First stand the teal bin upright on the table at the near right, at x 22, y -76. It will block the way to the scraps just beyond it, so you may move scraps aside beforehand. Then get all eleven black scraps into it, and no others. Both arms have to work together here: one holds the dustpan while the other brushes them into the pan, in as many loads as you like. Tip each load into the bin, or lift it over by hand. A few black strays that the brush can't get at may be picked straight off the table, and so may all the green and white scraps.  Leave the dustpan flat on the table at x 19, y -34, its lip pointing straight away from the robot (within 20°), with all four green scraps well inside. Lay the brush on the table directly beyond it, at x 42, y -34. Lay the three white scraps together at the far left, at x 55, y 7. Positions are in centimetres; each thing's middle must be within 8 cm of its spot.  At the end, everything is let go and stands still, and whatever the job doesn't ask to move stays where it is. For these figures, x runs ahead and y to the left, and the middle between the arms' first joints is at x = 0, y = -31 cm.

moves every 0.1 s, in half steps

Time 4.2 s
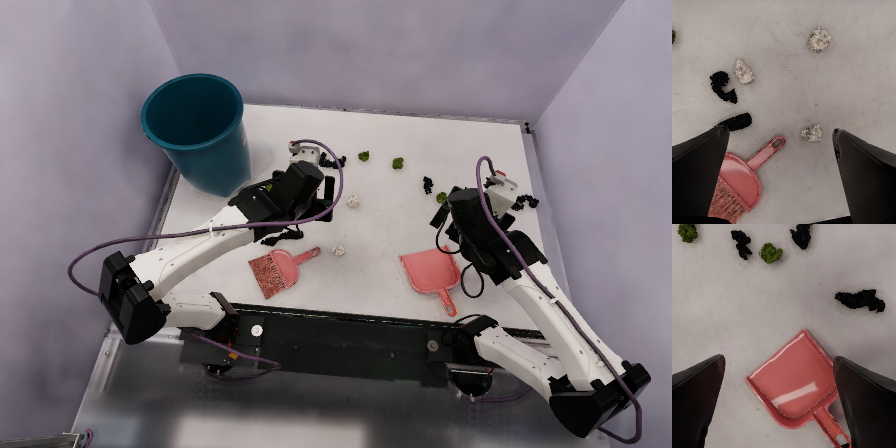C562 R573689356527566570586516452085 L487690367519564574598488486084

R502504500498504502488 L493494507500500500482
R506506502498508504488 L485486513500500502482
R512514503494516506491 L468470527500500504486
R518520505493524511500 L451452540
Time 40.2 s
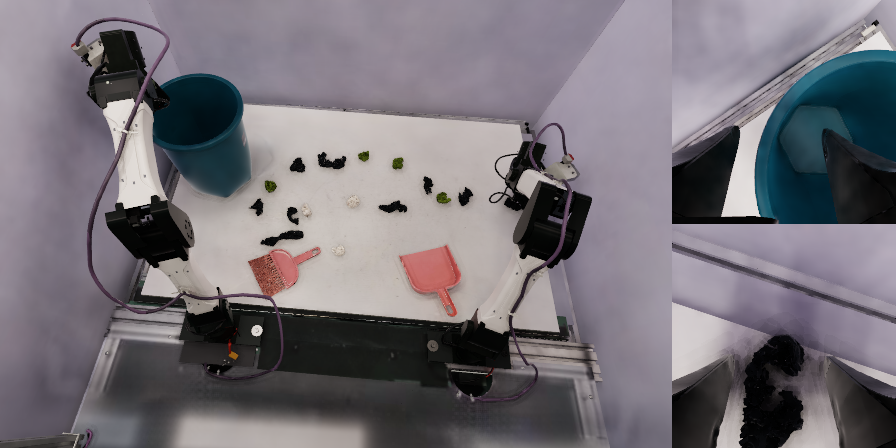C562 R655737397572568513519499402070 L383659407438559551558492581066

R504490504
R504492504
R502494502
R502494502
R502494502
R502494502
R502494502
R502494502
R502494502
R502494502
R502494502
R502494502
R502494502500500500494
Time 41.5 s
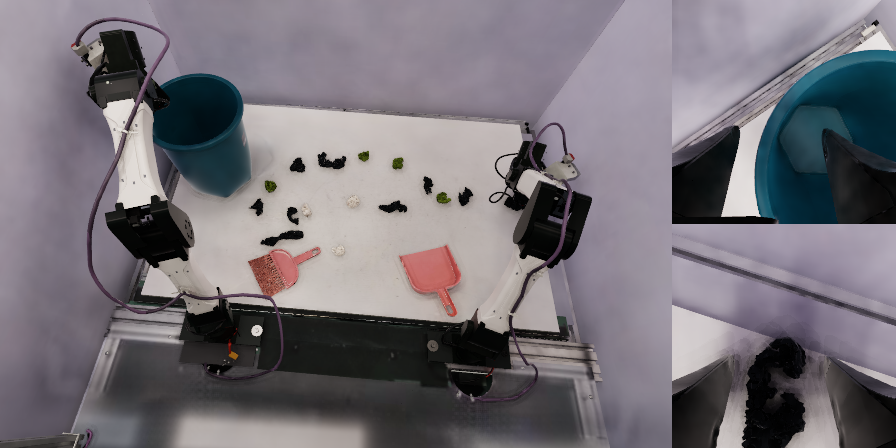C562 R655737398572568513518500402069 L383659407438559551558492581066

R502494502500500500494
R502494502500500500488
R502494502500500500488
R500496502500500500488
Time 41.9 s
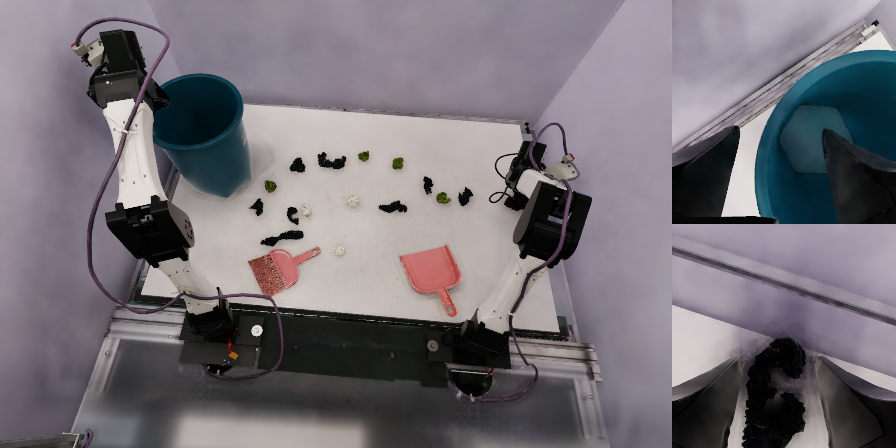C562 R655737398572568513518500402054 L383659407438559551558492581066

R500496502500500500488
R500496502500500500488
R502496502500500500488
R502496502500500500488
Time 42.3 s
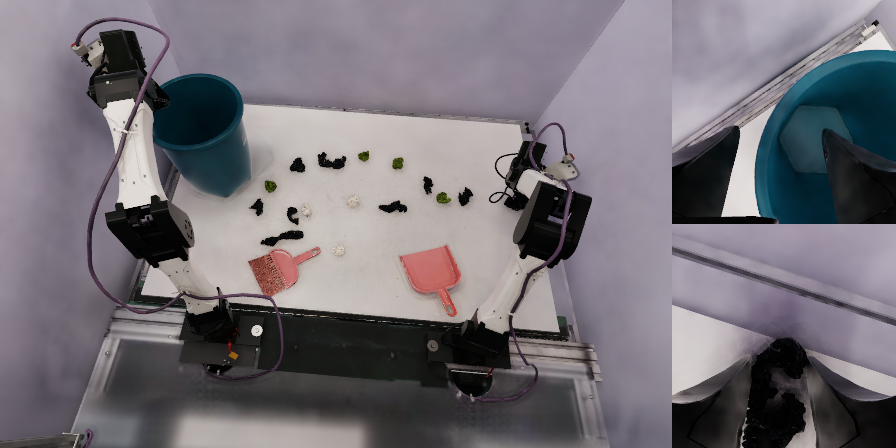C562 R655737398573568513518500402039 L383659407438559551558492581066

R500496502500500500492
R500496502
R502496502
R500496502
R500496502500500500506
R500496502
R502496502
R500496502
R500496502
R502496502
R502488502500500500508
R502480502
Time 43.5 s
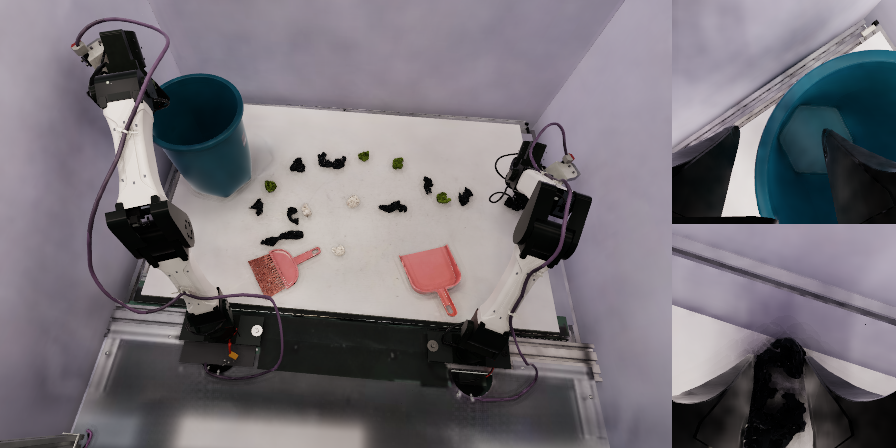C562 R655737398572568513518499402037 L383659407438559551558492581066

R498456500
R494434500
R474412496500494502500
R451394494502488502500
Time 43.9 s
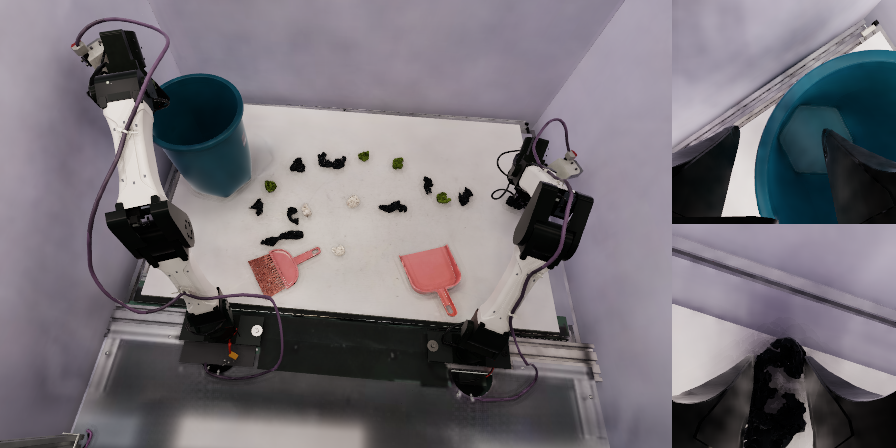C562 R655734397572569511518497402037 L383659407438559551558492581066

R425404490502480504500
R405426490500474506500
R398460482495470508500
R391498471487468513500
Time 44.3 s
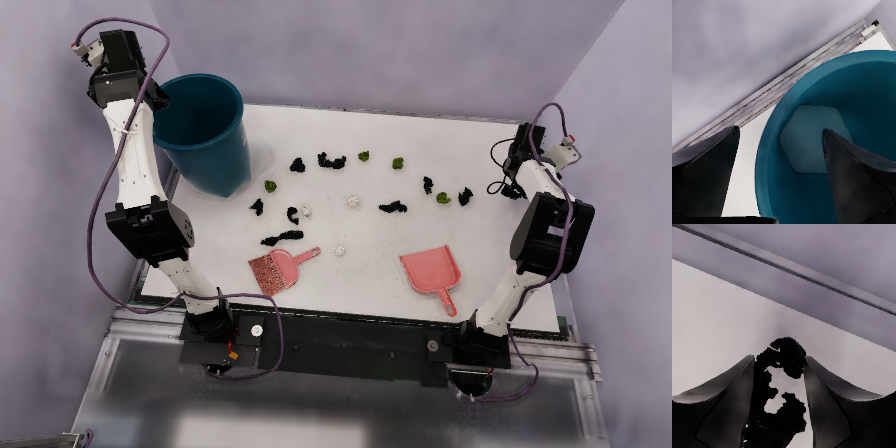C562 R643718398571568521528501404037 L383659407438559551558492581066

R391514469483468513500
R391516469485466513500
R414508477489472511500
R414504475491472511500
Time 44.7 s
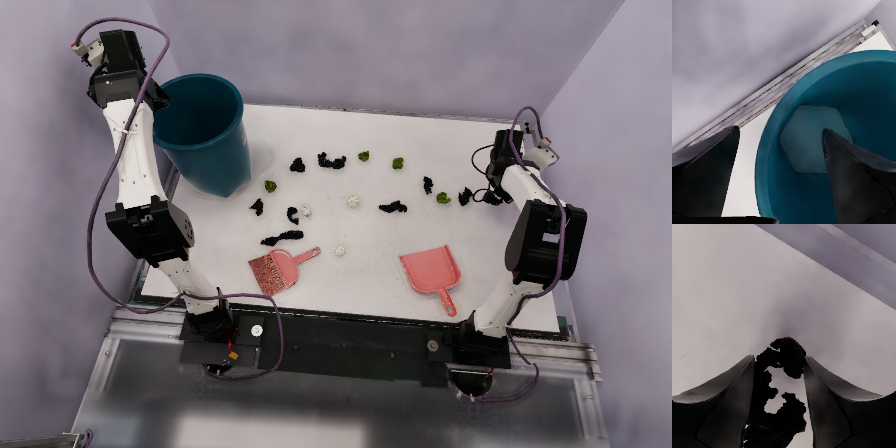C562 R628720395565572526539498408037 L383659407438559551558492581066

R414502477491472511500
R399508472489468511500
R414508475489472509500
R414508473489472509500
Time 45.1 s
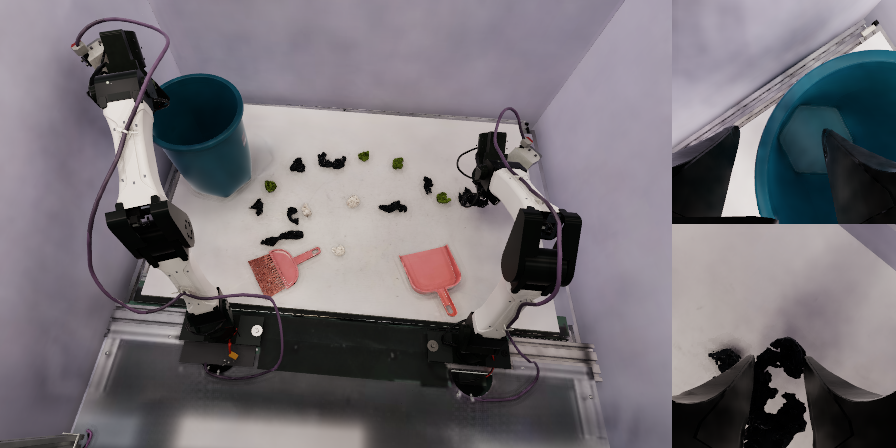C562 R615720394560574532550497413037 L383659407438559551558492581066

R413510471489472509500
R403510466487468511500
R415510471489472511500
R415508471489472511500
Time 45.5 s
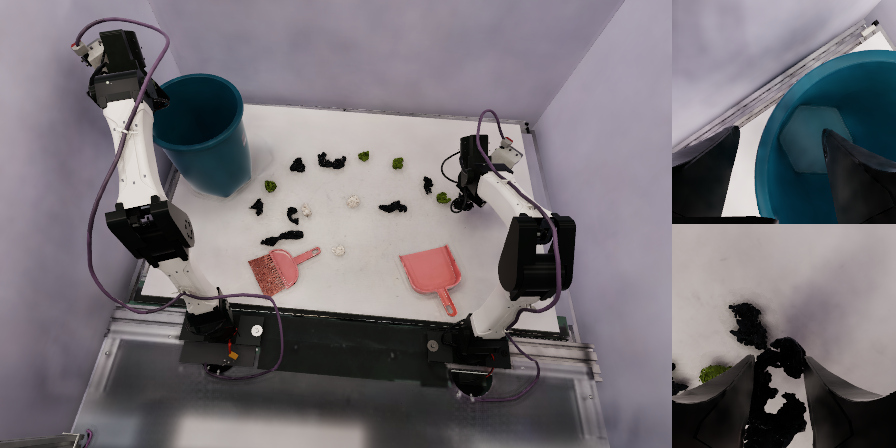C562 R603720393553576537560497420037 L383659407438559551558492581066

R415510469489472511500
R405514464487470511500
R415512467489472509500
R417510467489474511500
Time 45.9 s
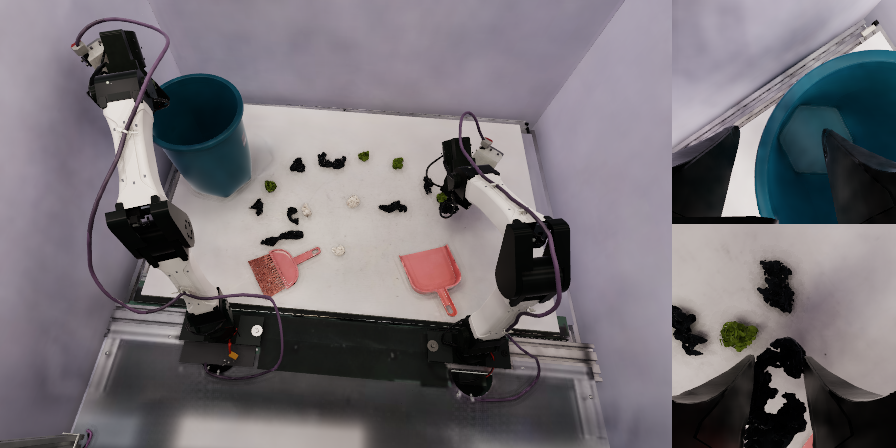C562 R590720391547578541569496428036 L383659407438559551558492581066

R417510467489474511500
R407510463487472511500
R417510467489476511500
R417508467489476511500
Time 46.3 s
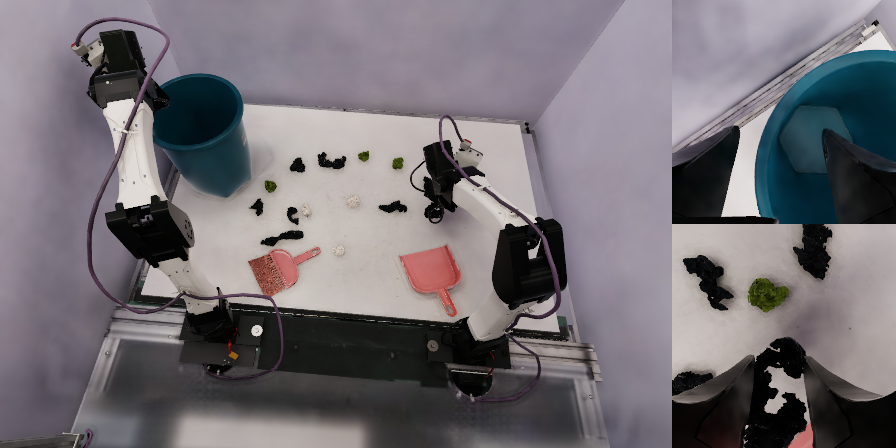C562 R577721388540581543578495437036 L383659407438559551558492581066

R417506469491478511500
R405504467491474513500
R418502475493478513500
R418504477493478513500
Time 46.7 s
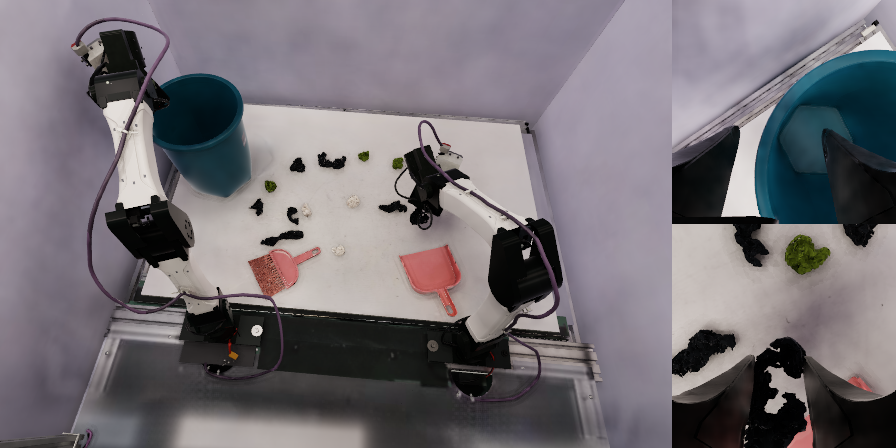C562 R565722385533583544584495446036 L383659407438559551558492581066

R418508478493480513500
R412512479493478513500
R412526481493480511500
R427540486493486511500
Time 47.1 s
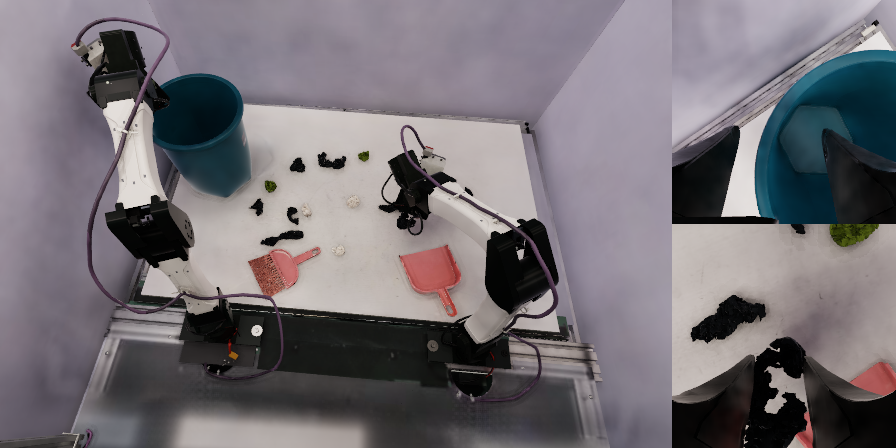C562 R553723382526585546589497455036 L383659407438559551558492581066

R441548491493490509500
R457540495495494508500
R468538497496496506500
R476538496496496506500
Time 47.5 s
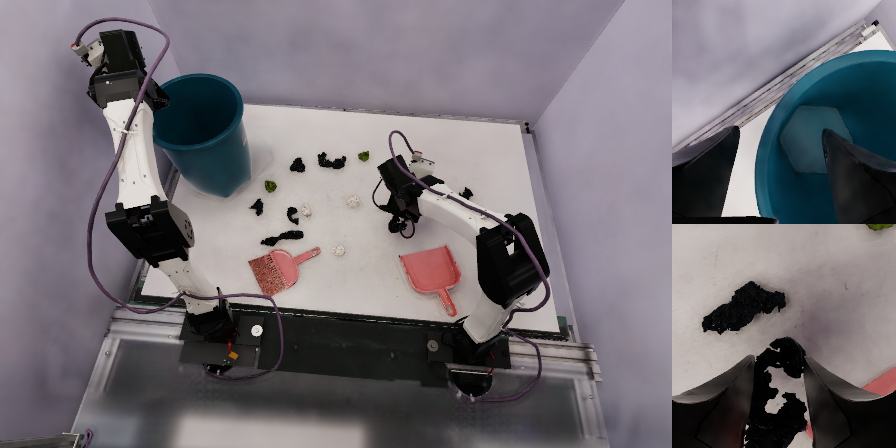C562 R548727382524585546590498456036 L383659407438559551558492581066

R479542494494498506500
R481544489494498504500
R485546485492498503500
R487542483492496503500
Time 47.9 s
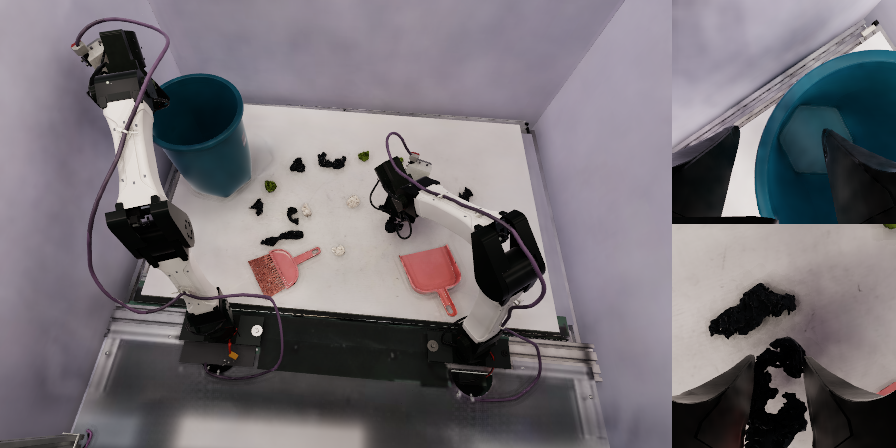C562 R547730383524585547590499456036 L383659407438559551558492581066

R491542483492496503500
R493542485492496503500
R493542485492496503500
R493540485492496503500
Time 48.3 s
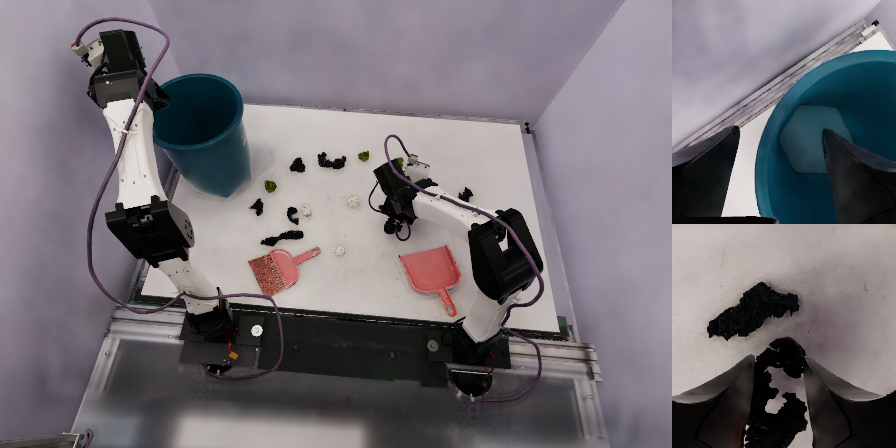C562 R546732383523585547590499456036 L383659407438559551558492581066

R495536482492496503500
R495532482492496503500
R495528482492496503500
R493526483492496503500
